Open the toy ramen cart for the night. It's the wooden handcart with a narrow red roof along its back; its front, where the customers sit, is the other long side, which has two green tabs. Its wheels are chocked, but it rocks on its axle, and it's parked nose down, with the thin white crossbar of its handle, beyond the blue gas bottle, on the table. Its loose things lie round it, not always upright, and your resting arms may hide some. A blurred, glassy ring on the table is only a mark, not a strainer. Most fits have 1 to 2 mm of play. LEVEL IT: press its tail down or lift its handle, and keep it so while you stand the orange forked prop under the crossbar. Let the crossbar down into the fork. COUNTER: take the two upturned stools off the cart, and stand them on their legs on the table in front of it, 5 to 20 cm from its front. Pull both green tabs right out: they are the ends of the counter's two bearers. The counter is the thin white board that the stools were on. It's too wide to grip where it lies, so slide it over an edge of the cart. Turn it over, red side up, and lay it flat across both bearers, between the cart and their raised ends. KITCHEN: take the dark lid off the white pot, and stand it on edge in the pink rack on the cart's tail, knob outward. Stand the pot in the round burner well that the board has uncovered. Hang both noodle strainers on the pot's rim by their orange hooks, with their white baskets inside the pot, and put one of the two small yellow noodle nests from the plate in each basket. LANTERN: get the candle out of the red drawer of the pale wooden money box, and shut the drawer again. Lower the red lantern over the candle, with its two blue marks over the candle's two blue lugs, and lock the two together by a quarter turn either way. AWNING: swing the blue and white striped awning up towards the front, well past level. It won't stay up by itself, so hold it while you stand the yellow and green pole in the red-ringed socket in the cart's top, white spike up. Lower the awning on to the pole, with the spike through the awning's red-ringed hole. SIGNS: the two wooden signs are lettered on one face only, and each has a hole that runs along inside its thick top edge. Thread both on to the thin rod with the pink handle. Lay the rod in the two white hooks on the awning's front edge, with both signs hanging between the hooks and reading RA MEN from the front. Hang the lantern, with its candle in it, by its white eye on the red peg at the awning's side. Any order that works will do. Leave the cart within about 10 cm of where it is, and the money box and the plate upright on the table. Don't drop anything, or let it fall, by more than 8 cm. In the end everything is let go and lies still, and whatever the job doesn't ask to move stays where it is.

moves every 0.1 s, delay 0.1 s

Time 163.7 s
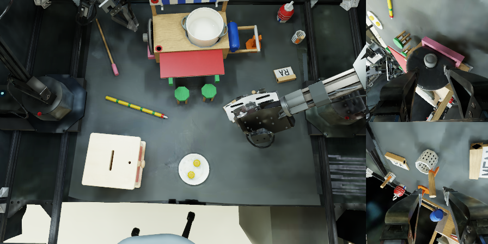C577 R557687318533577555414548484033 L463674370553566447498564577039

R504506506
R503505504
R501502502
hold
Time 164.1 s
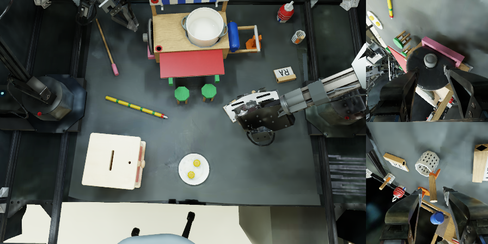C577 R558689319533577555414548484033 L463674370553566447498564577039

hold
hold
R500501501500500500467
R500500500500500500467
R500500500500500500482
